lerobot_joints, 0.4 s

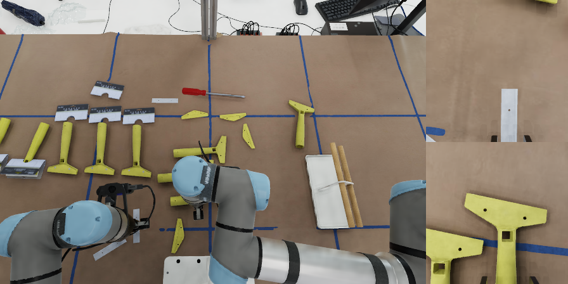R joints 15 -42 88 -94 101 164, 290 37 32, -1 0 -100, -100 -9 1, 48. L joints -11 -100 -118 -97 -97 -89, 210 231 34, 0 0 -100, 11 -99 0, 30. Camera 188 6 779, 36 -2 -93, -2 -100 2
{"right_j1.pos": 15.5, "right_j2.pos": -41.8, "right_j3.pos": 88.3, "right_j4.pos": -94.0, "right_j5.pos": 100.6, "right_j6.pos": 163.9, "right_grip.pos": 55, "left_j1.pos": -11.4, "left_j2.pos": -100.5, "left_j3.pos": -117.9, "left_j4.pos": -96.7, "left_j5.pos": -96.8, "left_j6.pos": -88.6, "left_grip.pos": 34}

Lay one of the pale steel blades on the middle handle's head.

{"right_j1.pos": 23.4, "right_j2.pos": -49.4, "right_j3.pos": 100.4, "right_j4.pos": -99.9, "right_j5.pos": 105.6, "right_j6.pos": 138.7, "right_grip.pos": 55, "left_j1.pos": -11.8, "left_j2.pos": -101.1, "left_j3.pos": -114.4, "left_j4.pos": -99.7, "left_j5.pos": -97.1, "left_j6.pos": -88.3, "left_grip.pos": 34}
